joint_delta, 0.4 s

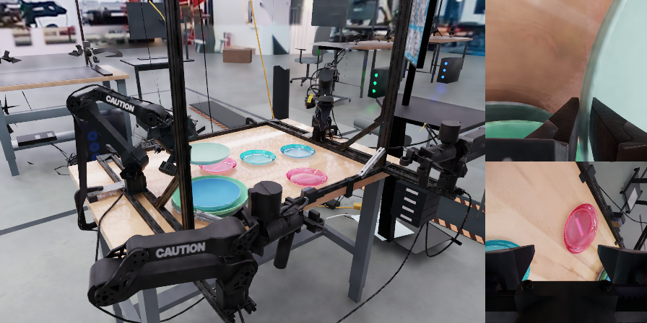R joints 39 39 36 -47 -6 86, -152 -304 161, -47 47 -74, -54 52 67, 80. L joints -43 50 29 -51 -36 -149, -44 271 97, 25 -58 -77, 28 -72 63, 5. Camera -1100 775 611, 75 -53 -41, -57 -82 0

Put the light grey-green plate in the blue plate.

L265480481518509530495
